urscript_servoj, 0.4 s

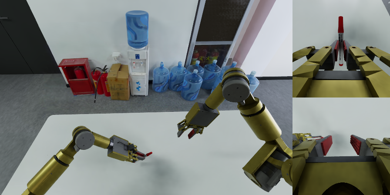R joints -54 89 -133 110 41 -118 -115, 427 -187 241, 1 26 -96, 0 -96 -26, 48. L joints -95 -95 128 -100 -31 76 43, 392 22 84, 5 -70 -71, -99 -11 4, 11. Torso joints 322. Base. Camera 60 1 827, 73 -1 -68, 0 -100 0
servoj([-0.9445, 1.5495, -2.3150, 1.9169, 0.7206, -2.0628, -2.0130]) # right
rq_move(107) # right
servoj([-1.6572, -1.6657, 2.2376, -1.7442, -0.5442, 1.3304, 0.7578]) # left
rq_move(221) # left
set_torso([0.322])
set_base([0.000, 0.000, 0.0000])

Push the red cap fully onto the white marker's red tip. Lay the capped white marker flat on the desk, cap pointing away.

rq_move(102) # right
servoj([-1.5830, -1.7266, 2.3409, -1.7952, -0.2708, 1.3424, 0.3891]) # left
rq_move(242) # left
set_base([0.000, 0.000, 0.0002])
